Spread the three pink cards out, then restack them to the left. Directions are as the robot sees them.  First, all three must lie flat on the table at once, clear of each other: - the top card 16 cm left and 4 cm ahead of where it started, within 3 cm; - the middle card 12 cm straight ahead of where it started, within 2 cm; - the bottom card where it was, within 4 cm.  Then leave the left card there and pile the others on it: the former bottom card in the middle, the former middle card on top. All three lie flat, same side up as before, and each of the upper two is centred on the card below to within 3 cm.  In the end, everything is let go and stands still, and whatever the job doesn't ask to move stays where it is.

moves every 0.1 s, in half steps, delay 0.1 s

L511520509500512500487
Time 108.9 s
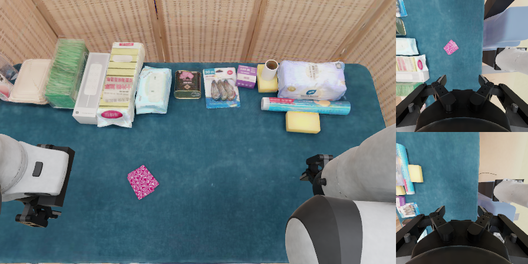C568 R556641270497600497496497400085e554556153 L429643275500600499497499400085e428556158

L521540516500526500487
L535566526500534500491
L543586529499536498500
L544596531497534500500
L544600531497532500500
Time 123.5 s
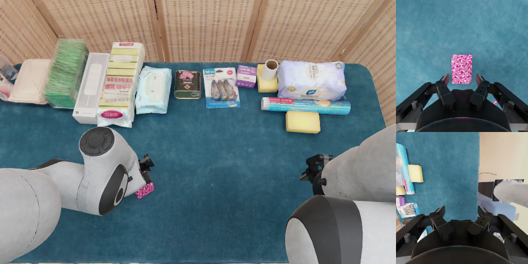C568 R556641270497600497496497400085e554556153 L451711297501600499416501446072e436558231

L518514487
L514510488
L511508491
L508506491
L508504491
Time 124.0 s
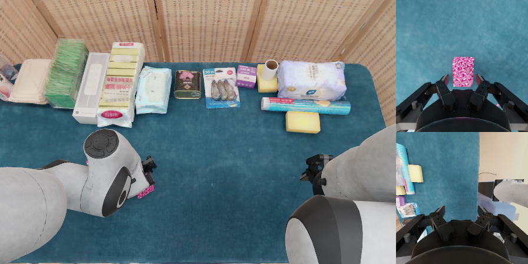C568 R556641270497600497496497400085e554556153 L452713296501600499416500446072e437558232

L508504491
L508504491
L508504491
L508504491
L508504491
L506504495
L503502497
hold
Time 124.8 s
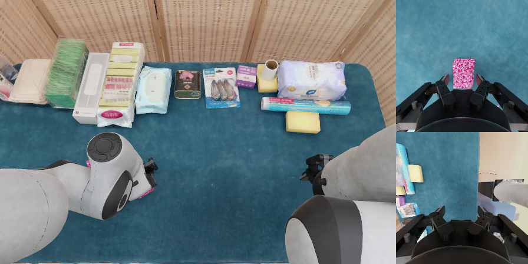C568 R556641270497600497496497400085e554556153 L454713295500600500416500446072e437558232

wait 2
L497506503
L497510505500502500500
L495516507
L495518510500504500500
L495514510
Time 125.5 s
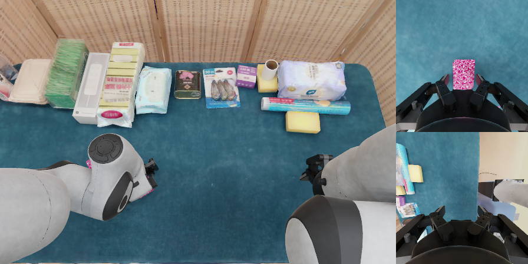C568 R556641270497600497496497400085e554556153 L454714295500600500415500447072e437559233

L495510510
L493506511
L495502512
L493500514
L493500514
L493500514
L493500511
L493502511
L493502511
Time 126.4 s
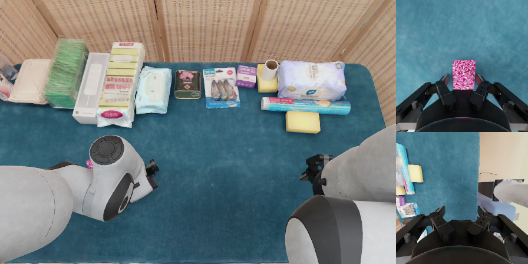C568 R556641270497600497496497400085e554556153 L454716295500600500415500447072e437560234

L492502509
L492502509
L494502508
L494502508
L492502506
L492502506
L494500508
L494500508
L494500508
L492500506498502501473
L492502506498502501473
L492502506498502501477
L491502505498500501487
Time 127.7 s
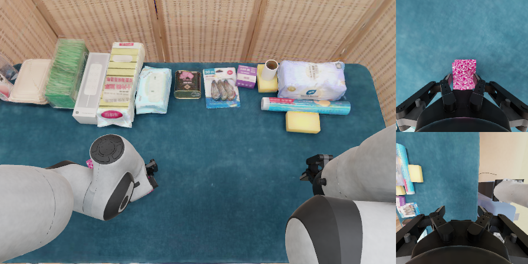C568 R556641270497600497496497400085e554556153 L454716295500600500415501447055e437560235

L493502504498500501493
L493502504498500501493
L493502504498500501493
L494502502
L494502502
L494502502
L496502501
L496502501
L496502501
L496502501
L497502500
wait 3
L498486507498502501460
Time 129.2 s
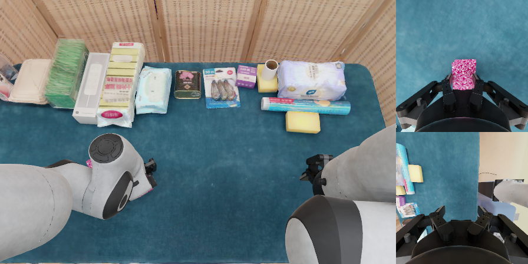C568 R556641270497600497496497400085e554556153 L453715296500600501415501447053e437560235

L499470514
L499458543
L500448565
L501450562
L498460572
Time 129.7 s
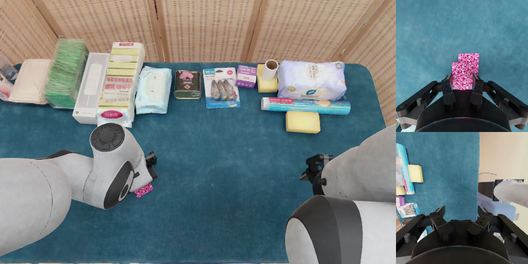C568 R556641270497600497496497400085e554556153 L453712302499600500415499447053e437560235

L499472577
L500484568
L502500567
L504514560
L506518553
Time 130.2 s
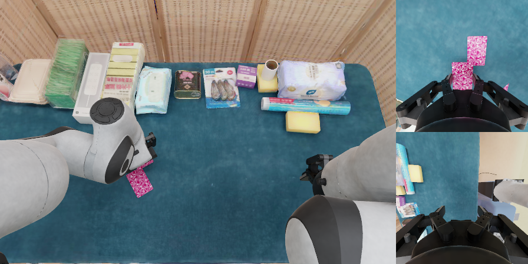C568 R556641270497600497496497400085e554556153 L453708314499600501415500447053e436561237

L506518547
L505514537
L503512529
L504512520
L503512516
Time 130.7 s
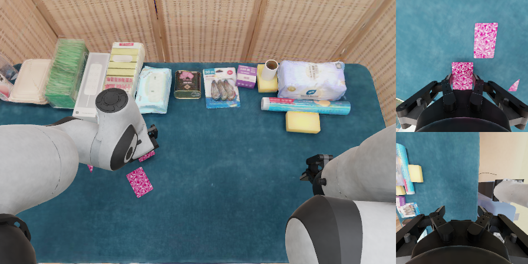C568 R556641270497600497496497400085e554556153 L453712322499600500415499447053e437566244

L503510513
L506510513
L506510513
L505506512
L505500509
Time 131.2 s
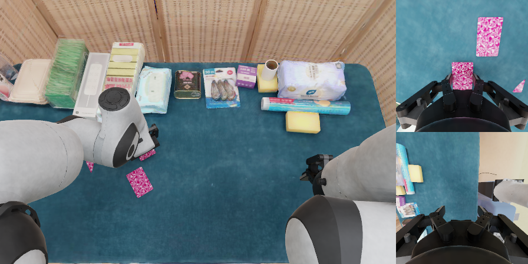C568 R556641270497600497496497400085e554556153 L453715324499600500415499447053e437569247

L504496507
L505492506
L504492505
L504492505
L504492505
L504492505
L504494502
L504494502
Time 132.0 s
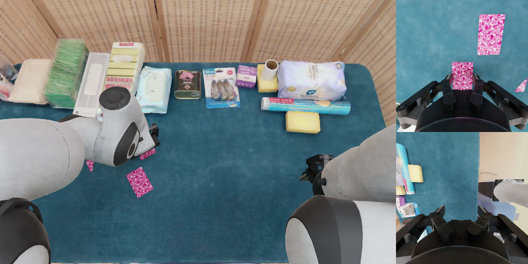C568 R556641270497600497496497400085e554556153 L453716325499600500415499448053e437569247

L504496499
L504496499
L506496498
L505496496
L505496496
L505496496
L505496496
L505496496
L505496496500498497520
L505496496500498497520
L503496497500498497520
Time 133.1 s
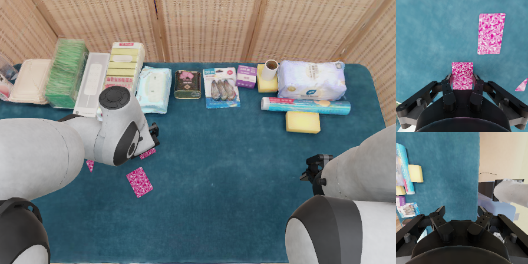C568 R556641270497600497496497400085e554556153 L453716325499600500415499448056e437569247

L503496497499500498512
L503496497
L505496496
L505496496
L503496497
L503496497
L503496497
L503496497
L503496497
L502480487
L502464477
L501456449500498500500
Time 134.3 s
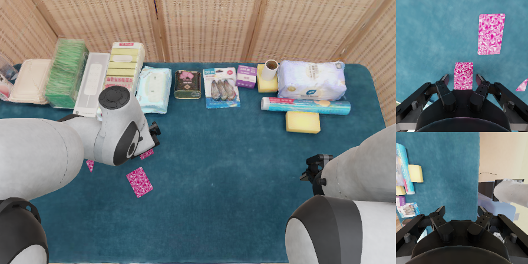C568 R556641270497600497496497400085e554556153 L453715325499600500414499448072e437569247

L499452422
L498458415
L497468400
L497478395502494499500
L499486406503494497500
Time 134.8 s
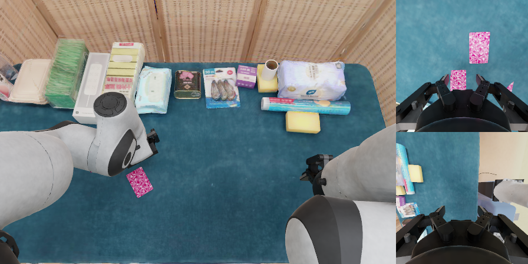C568 R556641270497600497496497400085e554556153 L453710315499600498414498450072e436563240

L500494411504492499500
L502500422506492498500
L501502431506494498500
L504502439506494498500
L505500451504494499500
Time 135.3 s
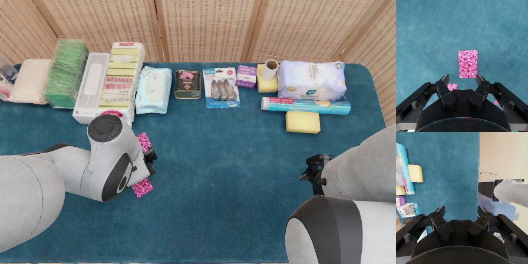C568 R556641270497600497496497400085e554556153 L452710301499600498414498449072e436559233

L505502462504494499500
L505504472506494498500
L506508476507494499500
L507510478506494498500
L507512478504494499500
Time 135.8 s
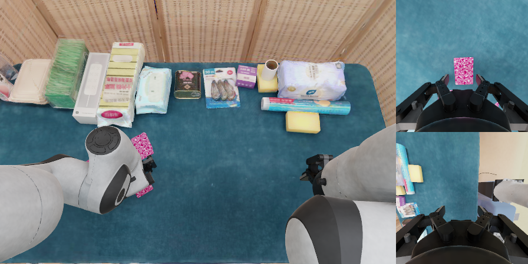C568 R556641270497600497496497400085e554556153 L452712296500600498414499449072e436558232

L507512481504494499500
L507510486504494499500
L507508489504494499500
L508506494504494499500
L508506494506494500500
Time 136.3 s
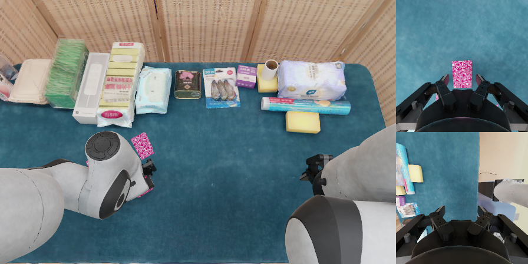C568 R556641270497600497496497400085e554556153 L452713294500600498414499449072e436558232

L507506496506494500500
L506506495504496499500
L505506496
L502506496504496499500
L502506496504496499500
L502506496504496499500
L502506496504496499500
L502506496
